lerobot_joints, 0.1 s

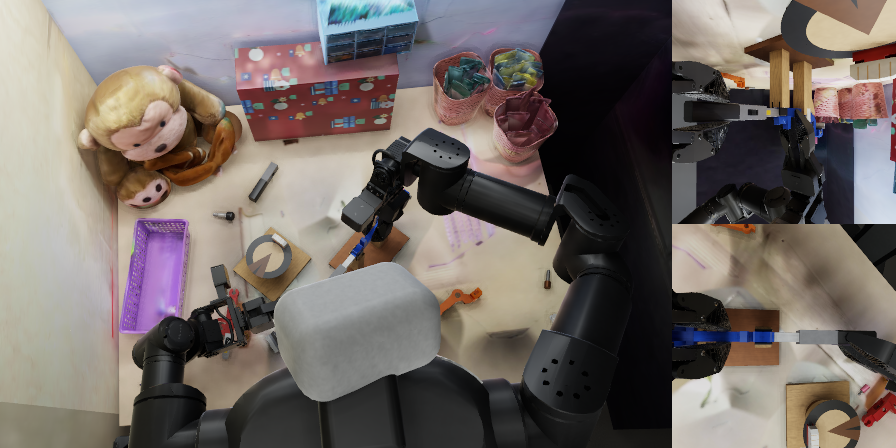R joints -65 -37 82 -94 7 9 80, 405 -81 124, -19 18 -97, 71 71 -1, 12. L joints 9 21 0 -90 69 69 -43, 291 37 119, 26 -97 -1, -2 -1 100, 22. Camera 6 15 1266, 35 -2 -93, -10 -99 -2
{"right_j1.pos": -65.3, "right_j2.pos": -37.0, "right_j3.pos": 81.7, "right_j4.pos": -94.4, "right_j5.pos": 6.7, "right_j6.pos": 9.1, "right_j7.pos": 79.6, "right_grip.pos": 13, "left_j1.pos": 8.8, "left_j2.pos": 20.8, "left_j3.pos": -0.2, "left_j4.pos": -90.4, "left_j5.pos": 69.2, "left_j6.pos": 69.3, "left_j7.pos": -42.6, "left_grip.pos": 24}

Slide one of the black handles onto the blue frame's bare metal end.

{"right_j1.pos": -65.3, "right_j2.pos": -37.0, "right_j3.pos": 81.7, "right_j4.pos": -94.4, "right_j5.pos": 6.7, "right_j6.pos": 9.1, "right_j7.pos": 79.6, "right_grip.pos": 0, "left_j1.pos": 8.8, "left_j2.pos": 20.8, "left_j3.pos": -0.2, "left_j4.pos": -90.4, "left_j5.pos": 69.2, "left_j6.pos": 69.3, "left_j7.pos": -42.6, "left_grip.pos": 0}
